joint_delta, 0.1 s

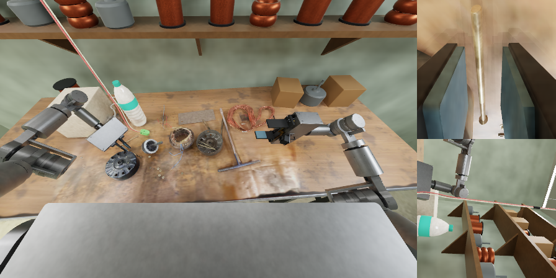R joints 131 -70 68 78 127 -78 9, 367 -188 274, -12 98 16, -15 -18 97, 68. L joints -137 -62 127 -51 -73 96 -71, 448 441 27, -23 -46 -86, 89 -45 1, 14. Torso joints 229. Base. Head 0 54. Camera 77 1 633, 58 1 -82, 0 -100 -1

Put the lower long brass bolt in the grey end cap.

L505501500492500498495499 B500500500 E500499
